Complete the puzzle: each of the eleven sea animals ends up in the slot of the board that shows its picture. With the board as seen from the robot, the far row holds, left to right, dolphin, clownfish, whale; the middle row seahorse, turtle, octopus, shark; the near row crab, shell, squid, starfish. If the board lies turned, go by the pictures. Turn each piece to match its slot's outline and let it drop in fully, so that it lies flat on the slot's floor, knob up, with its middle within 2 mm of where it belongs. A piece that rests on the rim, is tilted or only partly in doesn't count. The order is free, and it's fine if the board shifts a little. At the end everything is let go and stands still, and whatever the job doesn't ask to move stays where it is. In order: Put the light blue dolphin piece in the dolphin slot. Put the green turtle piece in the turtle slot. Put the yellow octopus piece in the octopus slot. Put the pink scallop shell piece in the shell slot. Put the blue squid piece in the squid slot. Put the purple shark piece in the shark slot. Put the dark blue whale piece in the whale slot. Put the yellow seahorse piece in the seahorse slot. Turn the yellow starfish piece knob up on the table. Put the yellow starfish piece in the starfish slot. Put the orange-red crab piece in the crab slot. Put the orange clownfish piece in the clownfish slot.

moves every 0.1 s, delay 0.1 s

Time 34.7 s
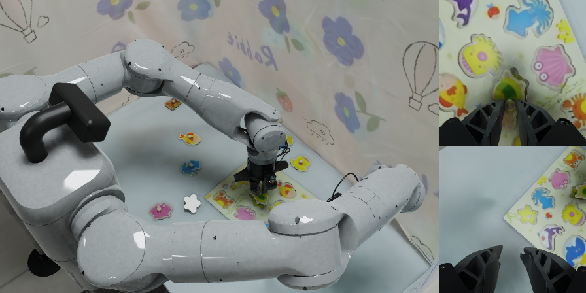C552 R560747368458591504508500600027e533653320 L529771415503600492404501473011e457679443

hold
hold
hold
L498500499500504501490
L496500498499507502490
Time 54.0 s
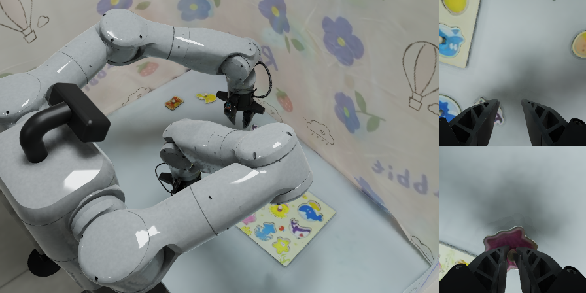C552 R485764404499600499408500540011e525652354 L516761470500600500412500548026e442669459

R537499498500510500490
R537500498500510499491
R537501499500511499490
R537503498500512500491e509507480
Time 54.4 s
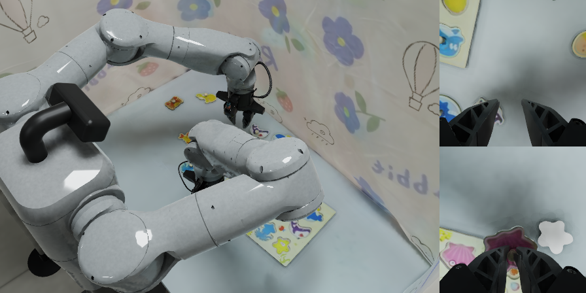C552 R500764403500600499415500552011e529652347 L516761470500600500412500548026e442669459

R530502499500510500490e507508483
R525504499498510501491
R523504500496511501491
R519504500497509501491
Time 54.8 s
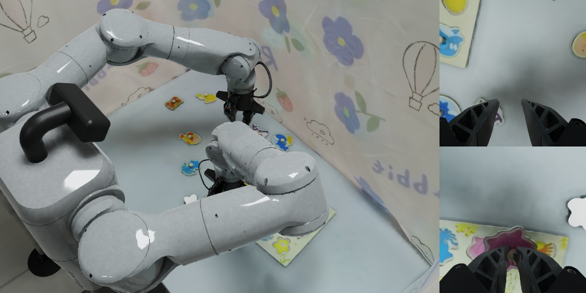C552 R511765402499600497424501565011e531654343 L516761470500600500412500548026e442669459

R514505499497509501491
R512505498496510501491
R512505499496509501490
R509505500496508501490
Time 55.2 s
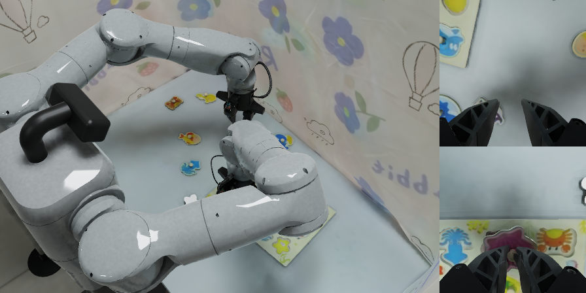C552 R516767402496600492433503574011e531656344 L516761470500600500412500548026e442669459

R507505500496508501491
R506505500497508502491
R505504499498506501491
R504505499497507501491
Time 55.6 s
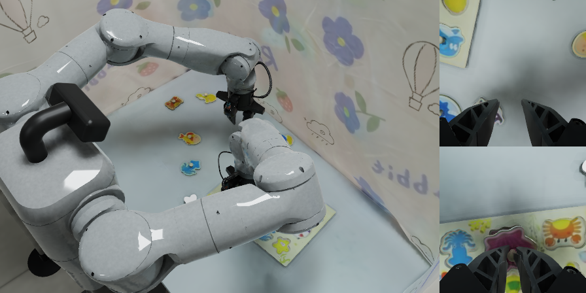C552 R519769402493599488441506581011e530658346 L516761470500600500412500548026e442669459

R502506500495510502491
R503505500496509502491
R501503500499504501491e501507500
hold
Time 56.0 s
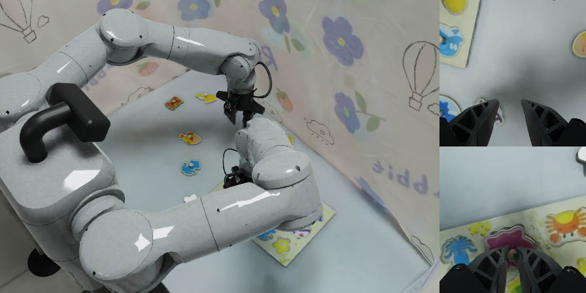C552 R519771402489598484450508586011e530660348 L516761470500600500412500548026e442669459

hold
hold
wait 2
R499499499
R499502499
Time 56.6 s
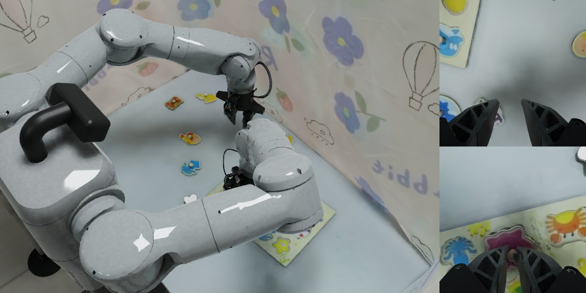C552 R519771401489598485450508586011e530661347 L516761470500600500412500548026e442669459

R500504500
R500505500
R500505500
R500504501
